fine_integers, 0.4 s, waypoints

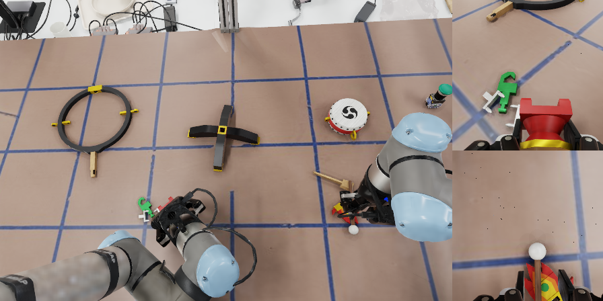R 327 -319 72, -25 1 -97, 6 100 0, 38. L 349 158 41, 51 49 -70, 69 -73 0, 46. Camera 188 -38 806, 40 6 -92, 0 -100 -7
32727,-31897,7155,-914,-28878,-103,3789,34928,15832,4088,-24723,-9815,-10292,4647

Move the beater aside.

30392,-31719,3274,-914,-28875,-104,3802,39694,12890,6810,-26201,-12080,-6227,669
